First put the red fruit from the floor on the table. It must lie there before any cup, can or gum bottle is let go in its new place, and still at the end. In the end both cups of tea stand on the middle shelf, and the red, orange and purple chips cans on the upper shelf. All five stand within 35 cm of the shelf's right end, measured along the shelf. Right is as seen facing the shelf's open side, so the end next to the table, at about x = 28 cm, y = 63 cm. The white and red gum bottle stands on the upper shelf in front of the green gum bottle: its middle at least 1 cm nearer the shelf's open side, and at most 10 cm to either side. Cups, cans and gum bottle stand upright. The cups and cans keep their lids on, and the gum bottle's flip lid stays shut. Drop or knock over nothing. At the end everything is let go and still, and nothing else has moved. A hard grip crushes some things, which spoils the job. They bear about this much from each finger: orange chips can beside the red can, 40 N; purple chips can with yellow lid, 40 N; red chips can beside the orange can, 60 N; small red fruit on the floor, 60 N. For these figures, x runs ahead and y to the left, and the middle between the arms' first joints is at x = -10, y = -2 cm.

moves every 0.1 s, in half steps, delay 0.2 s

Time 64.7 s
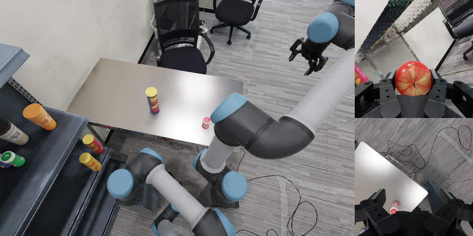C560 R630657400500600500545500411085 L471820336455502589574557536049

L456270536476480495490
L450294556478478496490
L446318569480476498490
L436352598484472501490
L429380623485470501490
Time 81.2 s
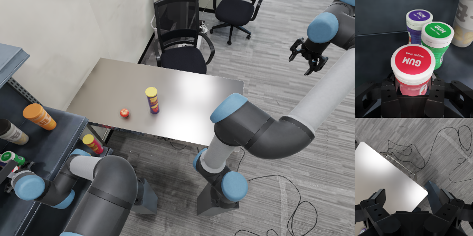C560 R630657400500600500545500411085 L324715303428561532541500591043

hold
hold
hold
L500498500500500500532
L502498500500500500532
L502496500500500500532
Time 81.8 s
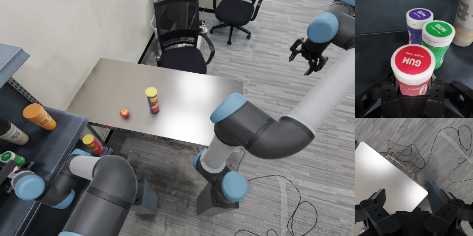C560 R630657400500600500545500411085 L324716303428561532541500591043

L502496498500500500532
L518484493500500500527
L531472488500500500513
L555454478
L577442472498500498500
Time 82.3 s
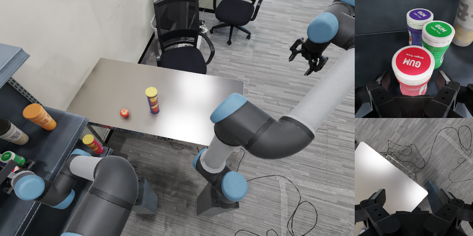C560 R630657400500600500545500411085 L324715302428561532540500591075

L590448479496498489500
L600458491493496482500
L611488518486492469500
L621510540482490458500
L634540567475486448510
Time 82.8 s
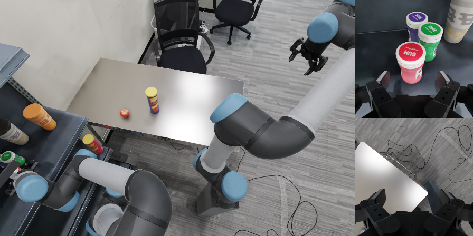C560 R630657400500600500545500411085 L337707300431566530539500592075

L645562583471482441510
L649582594468478445510
L652596599465474450510
L635610602466470467500
L616622604467466481500
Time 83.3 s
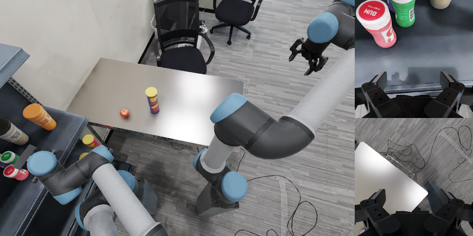C560 R630657400500600500545500411085 L355715311450585517532500595084

L591636607471462501500
L570650611475458515500
L553664614477454532500
L541672614481452543500
L530676606486454552500
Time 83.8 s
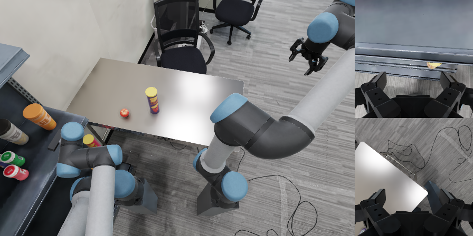C560 R630657400500600500545500411085 L372734327457590494514513598085

L520676596491456557500
L507678579497460558500
L496678564501464559500
L485678546507470556500
L475676532510476555500
